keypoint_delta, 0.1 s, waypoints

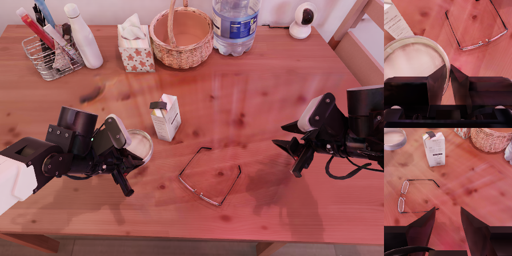R 175 517 297, -57 67 47, 60 -5 80, 38. L -134 578 269, 54 78 31, 51 -1 -86, 6. Camera 713, -2 85 53, 100 3 0

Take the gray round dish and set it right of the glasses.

R493495509499503487487505485 L523488499502498502510497492
